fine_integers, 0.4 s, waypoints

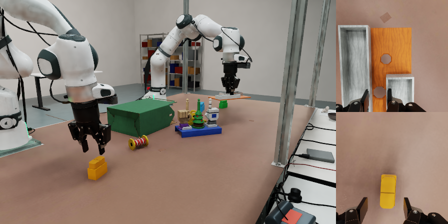R 508 -468 93, -5 14 -99, 96 29 0, 59. L 631 377 179, 4 1 -100, 86 -51 2, 30. Camera 1120 -907 397, -57 79 -24, 81 58 0
50820,-46779,9346,-17926,-24238,-1339,5916,63137,37654,17945,27219,15579,602,3027

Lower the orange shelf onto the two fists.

50831,-46779,9353,-17927,-24239,-1342,5966,58602,21834,24763,27972,14546,397,0
